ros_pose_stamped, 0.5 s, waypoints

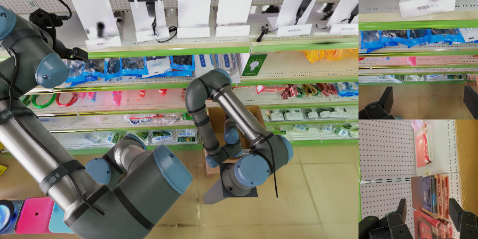R 476 -365 -108, 86 -23 -45, -45 5 -89, 56. L 375 362 444, 51 2 -86, 0 -100 -2, 88. Camera -154 -33 953, 46 1 -89, -2 -100 -2
right_pose: {position: {x: 0.4763, y: -0.3652, z: -0.1083}, orientation: {x: -0.543, y: 0.657, z: -0.428, w: 0.303}}
right_gripper: {position: 0.0560}
left_pose: {position: {x: 0.3755, y: 0.3625, z: 0.4442}, orientation: {x: -0.965, y: 0.002, z: -0.264, w: 0.012}}
left_gripper: {position: 0.0875}

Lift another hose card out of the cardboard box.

right_pose: {position: {x: 0.4077, y: -0.4231, z: -0.2900}, orientation: {x: -0.662, y: 0.704, z: -0.198, w: 0.162}}
right_gripper: {position: 0.0563}
left_gripper: {position: 0.0876}
